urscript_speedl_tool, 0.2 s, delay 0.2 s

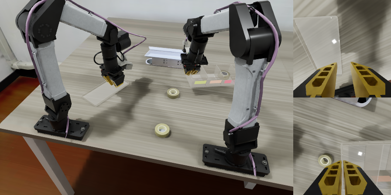R 184 514 742, -5 97 23, 99 2 10, 2. L -149 546 709, 2 100 -3, 76 -4 -65, 29. Camera 608, -1 66 75, 100 1 0

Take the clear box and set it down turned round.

speedl(in_tool([0.020, 0.019, 0.049, -0.05, 0.00, 0.17]), a=5) # right
rq_move(255) # right
speedl(in_tool([0.000, -0.002, -0.001, 0.01, 0.00, -0.02]), a=5) # left
rq_move(174) # left
